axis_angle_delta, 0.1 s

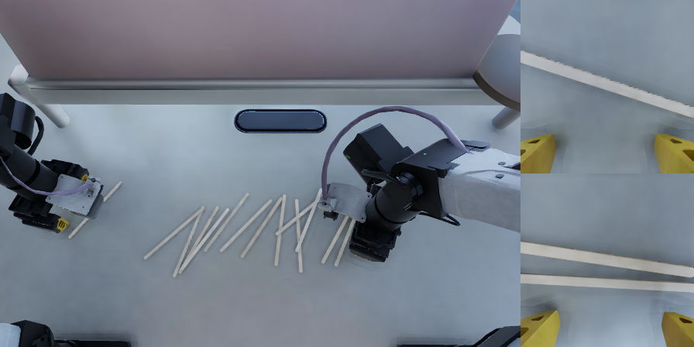R 222 -192 15, 3 -2 -100, 93 -37 4, 66. L 266 374 12, 0 -3 -100, -98 20 0, 66. Camera 60 2 556, 45 1 -89, 1 -100 -1

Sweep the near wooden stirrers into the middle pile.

right position: -0.6 -0.2 -0.5; rotation: 0.42 0.91 -0.04 1.9; gripper: 6.5
left position: -0.2 0.3 -0.2; rotation: -0.99 0.10 -0.13 0.7; gripper: 6.5
